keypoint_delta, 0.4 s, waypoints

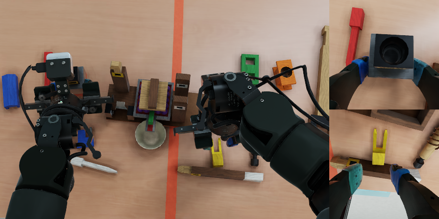R 100 851 192, 2 98 -18, 99 0 14, 32. L -182 872 313, -6 73 68, 100 -1 9, 48. Camera 914, 0 96 29, 100 0 0

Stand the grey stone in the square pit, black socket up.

R502501500496500501505500502 L499494501452496500541495507
